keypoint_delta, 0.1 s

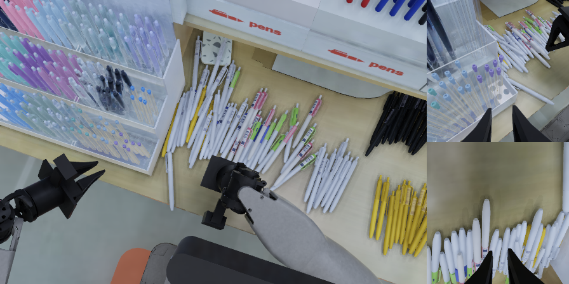R 19 1122 200, -16 93 33, -92 -26 30, 15. L -227 1012 185, 69 50 52, 59 1 -80, 20. Camera 1193, 0 97 23, 100 0 0

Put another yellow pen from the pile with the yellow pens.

R423492551511501499501500502 L499498501503500497497500504
